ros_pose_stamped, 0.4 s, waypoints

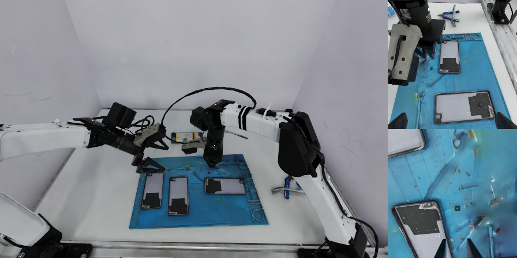R 312 -63 68, -4 2 -100, 99 -15 -4, 21. L 248 108 169, -1 -85 -53, -100 0 2, 92. Camera -168 5 656, 76 1 -65, 2 -100 1
right_pose: {position: {x: 0.3119, y: -0.0627, z: 0.0683}, orientation: {x: -0.757, y: -0.652, z: 0.008, w: 0.021}}
right_gripper: {position: 0.0210}
left_pose: {position: {x: 0.2481, y: 0.1075, z: 0.1694}, orientation: {x: 0.621, y: -0.616, z: 0.338, w: 0.347}}
left_gripper: {position: 0.0917}

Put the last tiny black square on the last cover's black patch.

right_pose: {position: {x: 0.3178, y: -0.0586, z: 0.0628}, orientation: {x: -0.770, y: -0.638, z: 0.012, w: -0.003}}
right_gripper: {position: 0.0206}
left_pose: {position: {x: 0.2491, y: 0.1085, z: 0.1685}, orientation: {x: 0.622, y: -0.615, z: 0.339, w: 0.347}}
left_gripper: {position: 0.0922}
